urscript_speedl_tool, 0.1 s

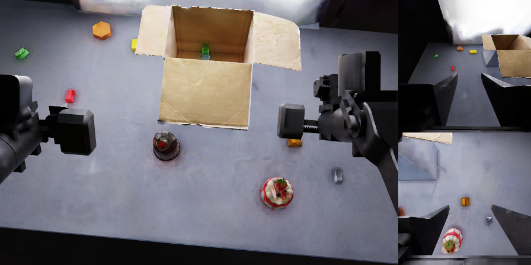R 236 615 260, 0 92 39, 100 3 -7, 85. L -234 471 228, 6 66 75, 100 1 -8, 46. Camera 747, 0 93 37, 100 0 0

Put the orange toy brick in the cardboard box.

speedl(in_tool([-0.043, -0.029, 0.183, -0.05, -0.48, 0.01]), a=5) # right
rq_move(0) # right
speedl(in_tool([0.000, 0.000, 0.000, 0.00, 0.00, 0.00]), a=5) # left
rq_move(118) # left
